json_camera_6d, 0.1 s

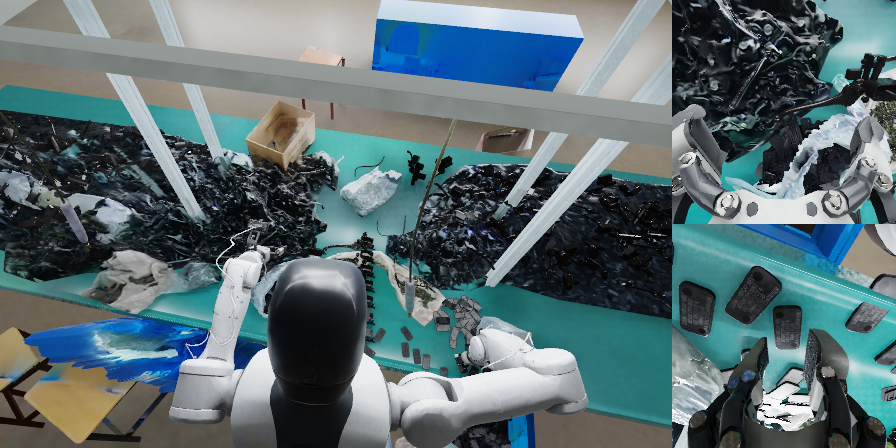R 469 510 1269, -1 55 83, -99 10 -8, 34. L -254 77 1319, 17 -32 93, 98 19 -12, 120. Camera 1362, 1 -56 -83
{"right": {"position": [0.469, 0.510, 1.269], "rotation": [0.133, 0.825, -0.549, -0.991, 0.105, -0.083], "gripper": 0.034}, "left": {"position": [-0.254, 0.077, 1.319], "rotation": [0.135, -0.931, -0.340, 0.976, 0.185, -0.119], "gripper": 0.120}}

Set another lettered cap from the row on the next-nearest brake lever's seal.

{"right": {"position": [0.469, 0.513, 1.269], "rotation": [0.134, 0.823, -0.552, -0.991, 0.104, -0.086], "gripper": 0.033}, "left": {"position": [-0.254, 0.077, 1.319], "rotation": [0.135, -0.931, -0.340, 0.976, 0.185, -0.119], "gripper": 0.120}}
